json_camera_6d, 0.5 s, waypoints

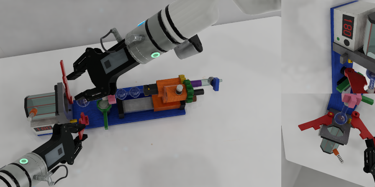R -112 -15 570, -76 41 50, 39 91 -15, 34. L -133 87 691, 43 -32 84, -13 -95 -30, 18. Camera 785, 0 -46 -89
{"right": {"position": [-0.112, -0.015, 0.570], "rotation": [0.518, -0.080, 0.851, 0.387, 0.910, -0.150], "gripper": 0.034}, "left": {"position": [-0.133, 0.087, 0.691], "rotation": [-0.895, -0.020, 0.446, -0.126, -0.947, -0.296], "gripper": 0.018}}

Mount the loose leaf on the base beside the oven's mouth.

{"right": {"position": [-0.126, -0.017, 0.567], "rotation": [0.510, -0.108, 0.853, 0.415, 0.900, -0.133], "gripper": 0.034}, "left": {"position": [-0.142, 0.089, 0.699], "rotation": [-0.909, -0.026, 0.416, -0.112, -0.946, -0.304], "gripper": 0.000}}
